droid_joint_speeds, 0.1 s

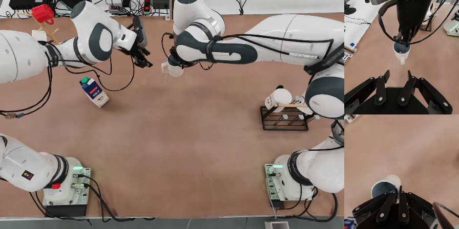R joints 40 24 9 -94 -3 118 83, 450 -29 234, 0 0 -100, -55 -84 0, 7. L joints -30 -1 -8 -131 -39 148 71, 455 122 277, 10 -51 -85, -98 -20 1, 60. Camera -102 18 1036, 36 0 -93, -1 -100 -1

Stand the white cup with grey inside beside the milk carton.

[0.00, -0.01, 0.00, -0.01, 0.00, 0.00, -0.04, 1.00, 0.00, -0.01, 0.00, -0.01, -0.01, -0.01, -0.03, 0.32]
